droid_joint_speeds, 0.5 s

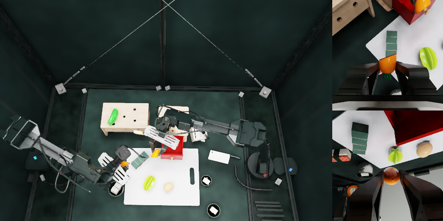R joints -18 23 -14 31 80 96, 29 26 139, -46 22 -86, -44 -90 0, 25. L joints -25 -18 38 34 66 -87, -31 167 132, 40 -34 -85, -67 -74 -2, 26. Camera -293 -18 1300, 41 1 -91, 2 -100 0

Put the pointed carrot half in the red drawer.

[0.03, -0.04, 0.00, -0.33, 0.16, -0.19, 0.76, 0.72, -0.17, -0.01, -0.34, -0.10, 0.87, 0.76]
